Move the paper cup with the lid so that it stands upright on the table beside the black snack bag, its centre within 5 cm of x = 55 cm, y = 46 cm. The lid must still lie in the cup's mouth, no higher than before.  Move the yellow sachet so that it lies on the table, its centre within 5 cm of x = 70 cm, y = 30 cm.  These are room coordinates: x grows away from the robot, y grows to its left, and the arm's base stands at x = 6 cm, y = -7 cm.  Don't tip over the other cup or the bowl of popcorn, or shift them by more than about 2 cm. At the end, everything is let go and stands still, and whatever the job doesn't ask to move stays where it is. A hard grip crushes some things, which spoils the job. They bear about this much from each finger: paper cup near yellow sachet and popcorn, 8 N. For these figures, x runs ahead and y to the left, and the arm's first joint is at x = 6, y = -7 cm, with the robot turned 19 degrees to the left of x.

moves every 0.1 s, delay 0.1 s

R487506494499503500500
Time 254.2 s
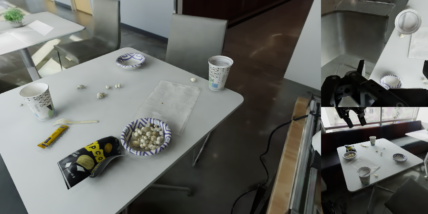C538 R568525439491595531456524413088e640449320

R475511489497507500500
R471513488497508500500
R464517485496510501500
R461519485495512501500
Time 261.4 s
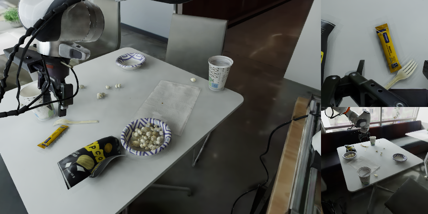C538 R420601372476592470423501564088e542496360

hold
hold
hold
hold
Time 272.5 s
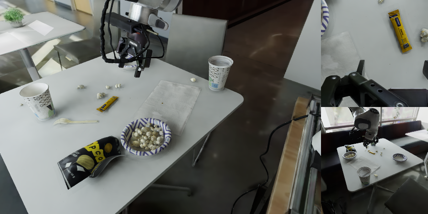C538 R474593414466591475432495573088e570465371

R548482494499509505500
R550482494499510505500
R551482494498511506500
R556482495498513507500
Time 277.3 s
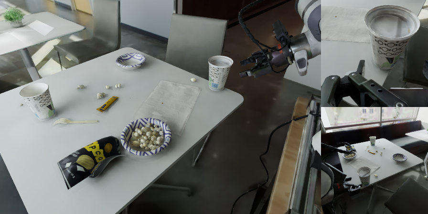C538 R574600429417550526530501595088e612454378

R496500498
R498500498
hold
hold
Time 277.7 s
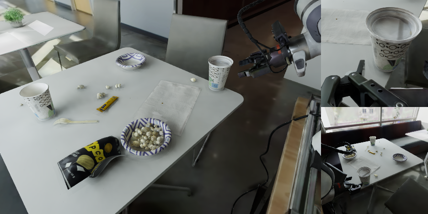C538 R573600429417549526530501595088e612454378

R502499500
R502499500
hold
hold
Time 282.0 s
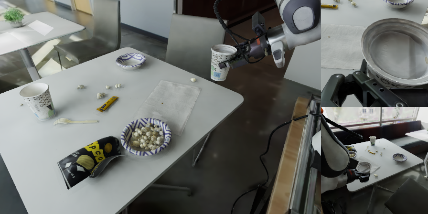C538 R557594435417549528532500595080e607452373

R499493494
R501495498
R502498500
R502500501
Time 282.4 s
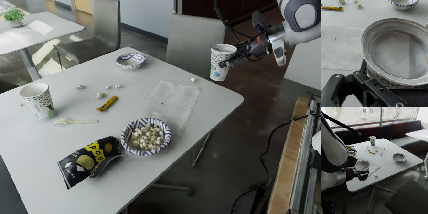C538 R556592433417549526531501595080e607451371

R502502501
R500502501
R500502501
R499502501
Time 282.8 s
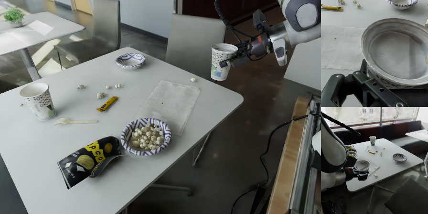C538 R556592433417549526531501595080e607450370

R499502501
R499502501
R500502501
R500502502
R489499495
R478497489
R466496482500499500500
R458495477500498500500
R460495477
R460494477502498499500
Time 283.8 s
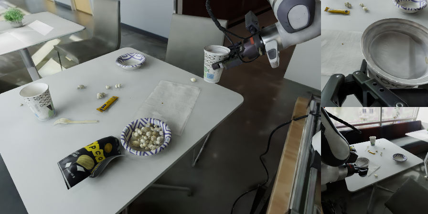C538 R547592428416548523528502596080e604450369

R461494477503498499500
R460494476503497499500
R471494481503498499500
R471495481503498499500
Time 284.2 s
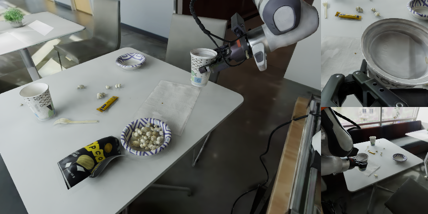C538 R534592421415548520524503597080e600450367

R469495482504498499500
R463495480504497499500
R470495484503497499500
R468496485503497499500
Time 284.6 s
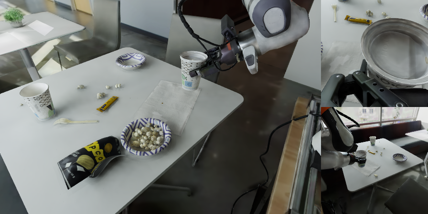C538 R525591415414548517521502598080e597450365

R465496486503497499500
R460497483504497499500
R467498486503497499500
R465501485503496499500
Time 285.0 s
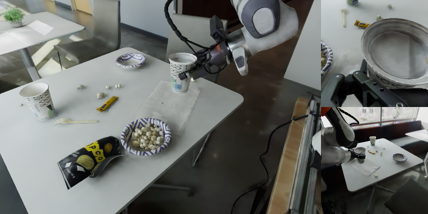C538 R515590409413548514516501599080e594450363

R464502485503496499500
R459504484503496499500
R466505487502497499500
R464506486502497498500
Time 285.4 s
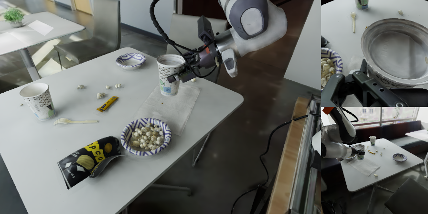C538 R505589403412547510511500599080e591450362

R462506485502497499500
R457506483503496499500
R465506486503497499500
R463506485502496499500
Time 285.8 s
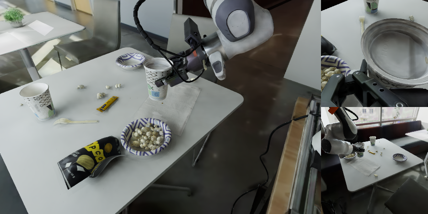C538 R495589398412547506506499600080e587452362

R461506485502496499500
R456506483503496499500
R464506487502497499500
R462507485502497499500
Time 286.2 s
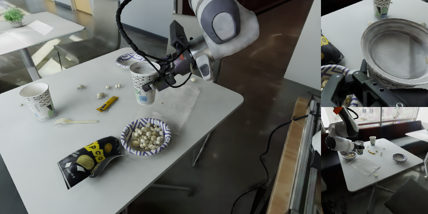C538 R485589392412547501501498600080e582454362

R461507484502497499500
R456507482502497499500
R463506486502497499500
R462507484502497499500
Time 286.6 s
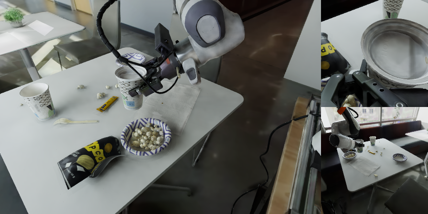C538 R475590387412547497496498600080e578456362

R460507484502497499500
R455508482502497499500
R463507486502498499500
R461508484502498499500
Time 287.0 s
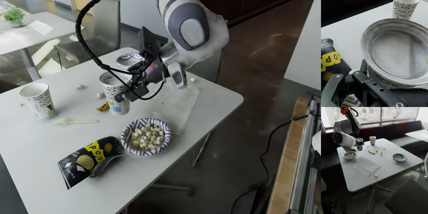C538 R465590381412548494491497600080e572459362

R459509484502498499500
R455509481502497500500
R462508485
R461510484
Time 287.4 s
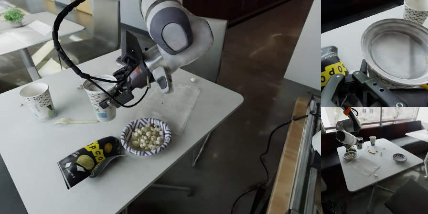C538 R455591375413548490487496599080e567463362

R459511484501499499500
R455512481502498499500
R462510485
R461515485
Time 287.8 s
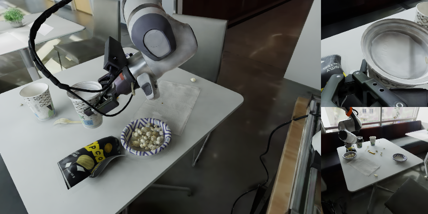C538 R445593370413548488484495599080e561468362

R462518486
R463519487
R471516491
R476518494
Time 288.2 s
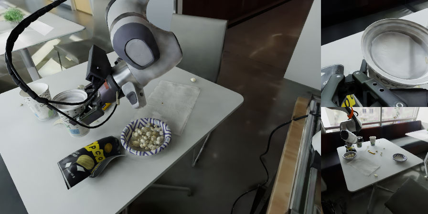C538 R436597365414549486482495598080e555474361

R481518498
R483518500
R485517501
R490515501
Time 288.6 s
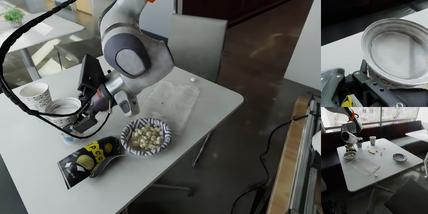C538 R432602362414549486482495598080e551479361

R494512501
R497511502
R498509502
R498508501
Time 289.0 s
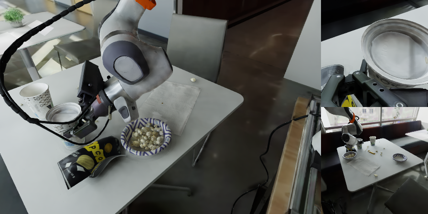C538 R432606362414550487482495598080e549482361

R497505500500501501507
R496503499500501502507
R495501500500501502506
R495499500e498502497
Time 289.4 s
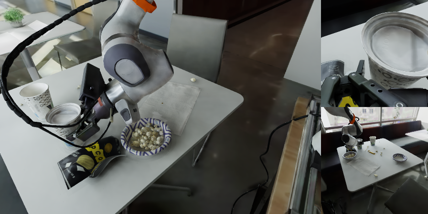C538 R433608362415550487482495598088e549483361

R494499500e498502497
R494498500
R495498500
R497499501
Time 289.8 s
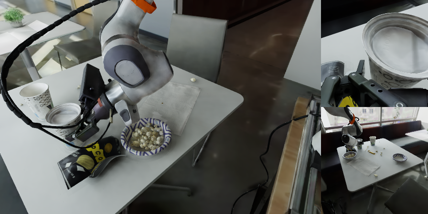C538 R432608361414549487482495598088e549483360

R498500502
R499501502
hold
hold
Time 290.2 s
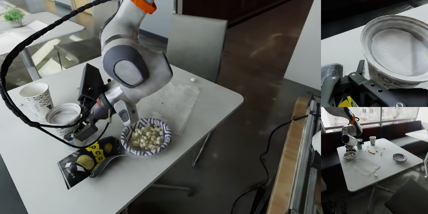C538 R431607362413549488483495598088e548483360

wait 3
R507496499
R514492499
R526486500
R537479501
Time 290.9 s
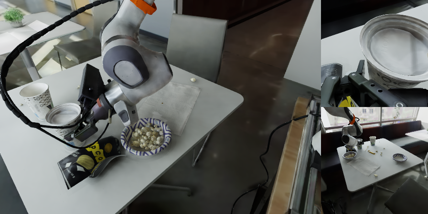C538 R431608362414549488483495598088e549482360

R549468504
R557459506
R557451506
R556446504
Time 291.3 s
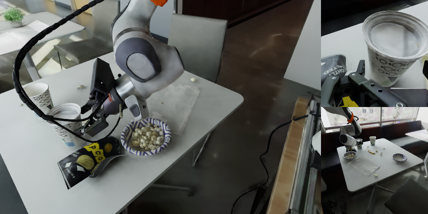C538 R440603364414549489484494599088e554476360

R546444500
R538445497
R528459494
R522474493
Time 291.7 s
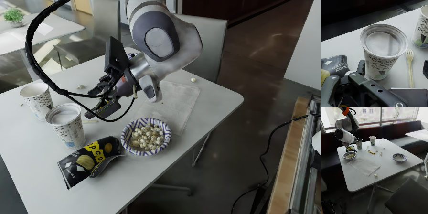C538 R449589366413548490485493599088e564464358

R519488493498498498500
R516496494498498498500
R514498495498498498500
R511497497
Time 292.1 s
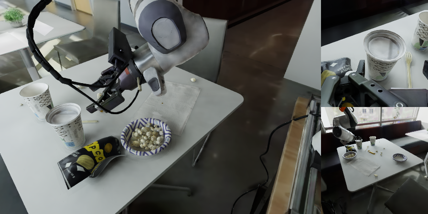C538 R452586365413548489484493598088e568461356

R507495498
R503495499
R501497499
hold
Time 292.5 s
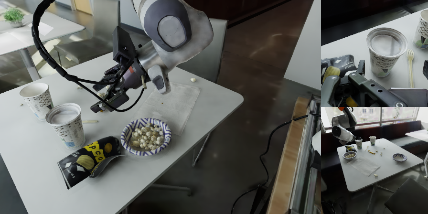C538 R454585365413548487483494598088e569459356

hold
R499502500
R498502500
R498502500
R498502500
R498502500
R498502500
R498502500
R498502500
R498502500
R498502500
R498502501
R498502501
R498501501
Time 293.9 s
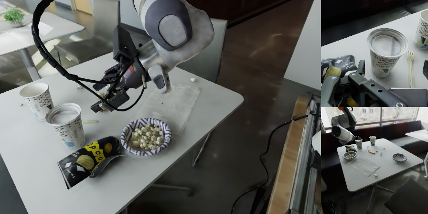C538 R454584365413548487483495598088e570459356

R498501501
hold
hold
hold
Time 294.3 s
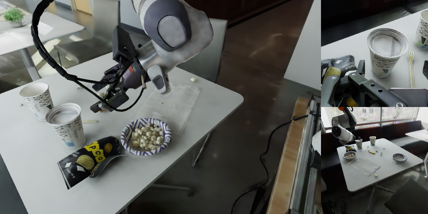C538 R454585365413548487483495598088e569459356

hold
hold
hold
hold
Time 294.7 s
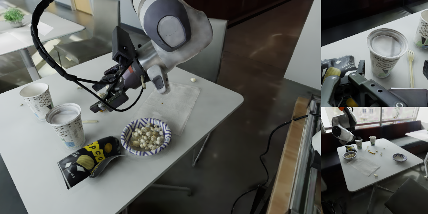C538 R454585365413548487483495598088e569459356

done
